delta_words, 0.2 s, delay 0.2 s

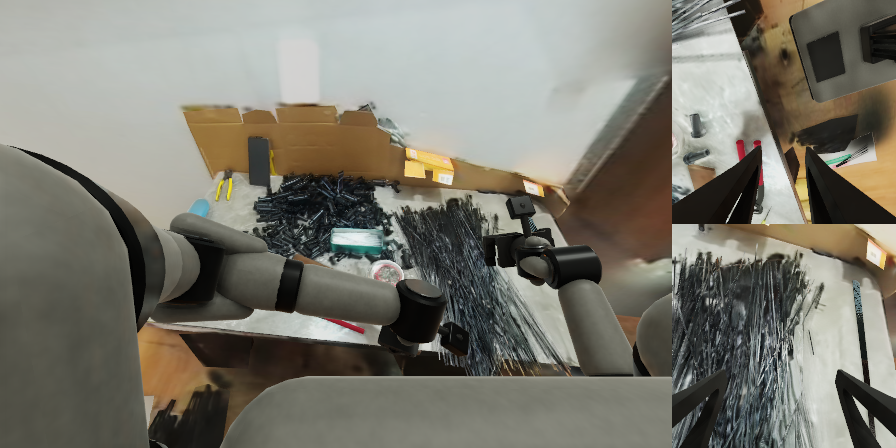R 405 534 454, 13 66 74, 98 -20 1, 89. L 127 587 242, 0 100 0, -36 0 -93, 35. Base. Camera 700, 1 72 69, 100 -2 0

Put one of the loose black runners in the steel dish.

R tipaway 0 L right 0 tipaway 0 open 1 B520498498
